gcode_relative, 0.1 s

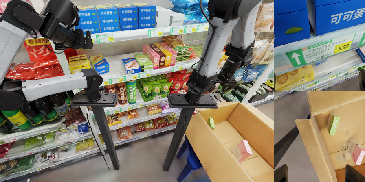R 114 -406 -33, 8 -2 -100, -2 -100 1, 69. L 110 275 223, 84 2 -54, 3 -100 1, 98. Camera -426 0 419, 76 4 -65, 4 -100 -2

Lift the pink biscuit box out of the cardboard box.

T1 G91 G1 X-14.3 Y-20.9 Z-12.2 A0.3 B0.9 C-1.6 S68.3
T2 G91 G1 X0.0 Y0.0 Z0.0 A0.0 B0.0 C0.0 S98.2
